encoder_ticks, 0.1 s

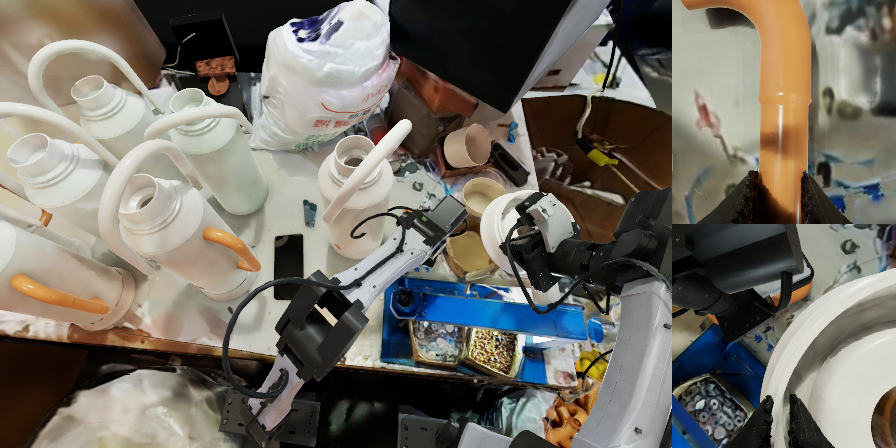R joints -25 91 97 -81 -37 -62, 333 -232 260, 44 46 -77, 67 -74 -6, 10. L joints -39 128 105 -51 -10 -19, 403 -99 48, 31 -2 -95, -31 -95 -8, 21. Camera 102 11 781, 43 10 -90, 12 -99 -6
1761,3089,3156,1126,1630,1348,10,1601,3503,3239,1463,1930,1828,21

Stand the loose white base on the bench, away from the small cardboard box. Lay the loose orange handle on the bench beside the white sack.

1761,3089,3156,1126,1630,1348,0,1612,3546,3268,1546,1922,1783,11
